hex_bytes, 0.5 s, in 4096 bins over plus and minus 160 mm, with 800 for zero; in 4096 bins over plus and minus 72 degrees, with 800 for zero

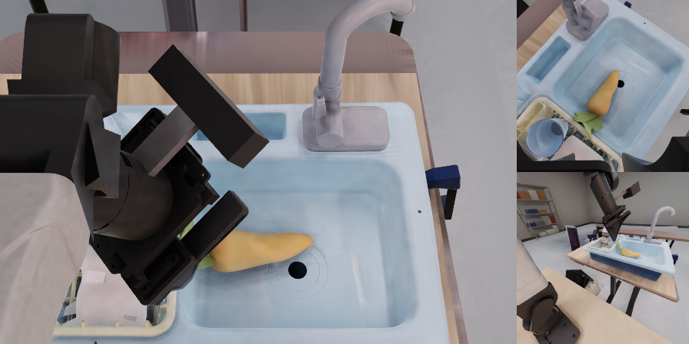R -82 545 243, 38 88 30, 62 0 -79, 59. Camera 686, 0 86 51, 100 0 0

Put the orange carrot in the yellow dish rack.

97C77A9D06FA7C8A0B334
